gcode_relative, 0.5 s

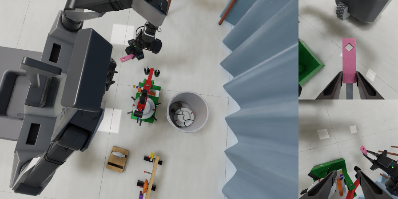R 163 117 350, 18 34 -92, 22 90 37, 43. L 204 297 221, -40 -12 -91, -62 77 17, 26. Camera 365 -89 1080, -2 16 -99, 99 15 0

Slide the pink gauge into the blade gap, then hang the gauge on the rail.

T1 G91 G1 X-7.2 Y32.8 Z-7.1 A-4.6 B-7.1 C13.0 S43.8
T2 G91 G1 X-8.9 Y-42.2 Z30.8 A-3.5 B3.1 C-9.5 S0.0
